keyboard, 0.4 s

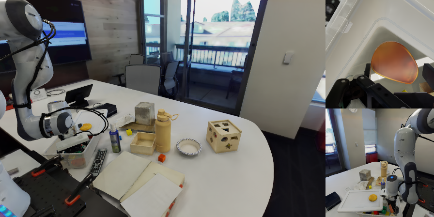R -468 630 651, 9 99 -7, -80 3 -60, 80. Camera 643, 0 44 90, 100 1 0

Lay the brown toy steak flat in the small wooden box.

> x1
